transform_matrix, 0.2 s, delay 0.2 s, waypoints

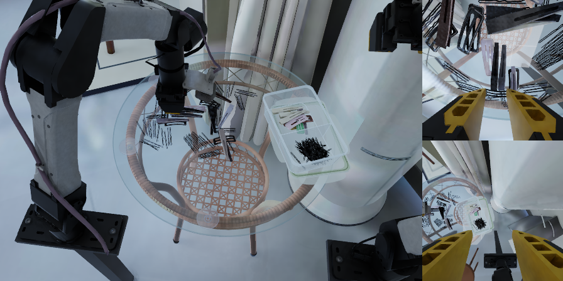R 275 -255 309, 46 -2 -89, 2 -100 3, 60. L 326 154 38, 0 2 -100, -100 -7 0, 32. Camera -199 1 695, 54 7 -84, 12 -99 0
right matrix: 0.889 0.016 0.457 0.275 0.027 -0.999 -0.017 -0.255 0.457 0.028 -0.889 0.309; gripper: 0.060
left matrix: 0.070 -0.998 -0.003 0.326 -0.997 -0.070 0.017 0.154 -0.017 0.002 -1.000 0.038; gripper: 0.032

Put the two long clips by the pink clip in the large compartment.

right matrix: 0.887 0.014 0.462 0.275 0.026 -0.999 -0.019 -0.255 0.461 0.029 -0.887 0.309
left matrix: 0.037 -0.999 -0.016 0.324 -0.999 -0.038 0.014 0.154 -0.015 0.015 -1.000 0.016; gripper: 0.033
